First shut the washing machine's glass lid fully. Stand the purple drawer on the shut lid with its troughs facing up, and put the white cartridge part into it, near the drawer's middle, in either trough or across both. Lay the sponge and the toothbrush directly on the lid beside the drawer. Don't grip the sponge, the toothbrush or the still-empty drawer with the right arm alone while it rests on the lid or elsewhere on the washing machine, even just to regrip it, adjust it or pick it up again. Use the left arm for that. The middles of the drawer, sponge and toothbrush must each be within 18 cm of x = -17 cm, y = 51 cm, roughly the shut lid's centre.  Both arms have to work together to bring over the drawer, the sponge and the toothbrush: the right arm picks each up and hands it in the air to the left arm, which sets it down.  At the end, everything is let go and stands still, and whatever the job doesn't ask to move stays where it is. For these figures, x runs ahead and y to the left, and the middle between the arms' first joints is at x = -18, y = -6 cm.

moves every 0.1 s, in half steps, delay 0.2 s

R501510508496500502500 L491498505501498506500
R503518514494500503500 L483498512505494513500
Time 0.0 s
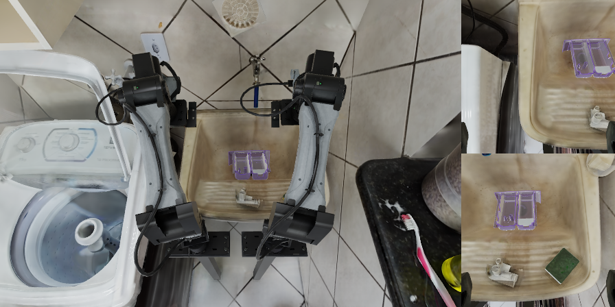C557 R540635363499587548600502498099 L456635366501587549600500498098

R505544533485500507500 L461490528511486525500
R505566547477500510500 L444484540518478538500
R506600563469500513460 L420464552529466553500
R503624571462500516460 L404444558538456564500
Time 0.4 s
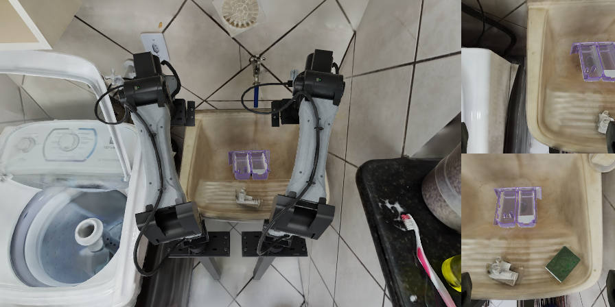C557 R541640367498591542600503498099 L453635369492586551600508502098

R499644566458500520460 L396414552549444569500
R494652562458502520480 L393392543559434572500
R487656547456502522490 L401374522565426567500
R482660534456502522500 L407364505570420563500
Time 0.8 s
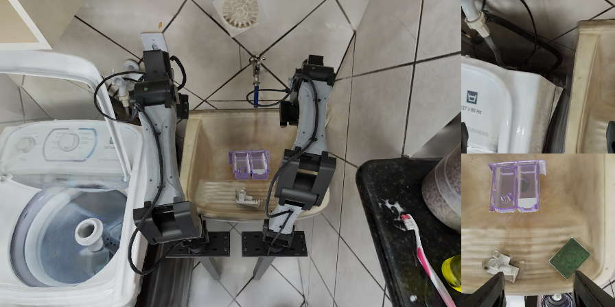C557 R543663378491598519599510496040 L441630378457569559590536523098

R479658526460502520500 L419366484571420554500
R478658520462504518500 L427374466572422546500
R477652528470504515500 L432396461563432535460
R480650538476504514500 L432414461556440526460
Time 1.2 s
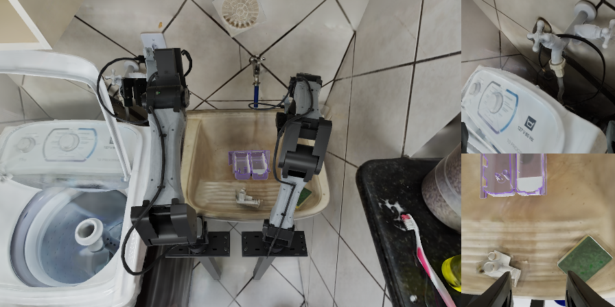C557 R542690383483598496598517492040 L429615380423535553564547561098

R484646557489504509500 L426438476543456516466
R486640575501502506500 L416458491531470511486
R487638587510502501500 L418474494523480506493
R487640591514502501500 L428484495521488506500
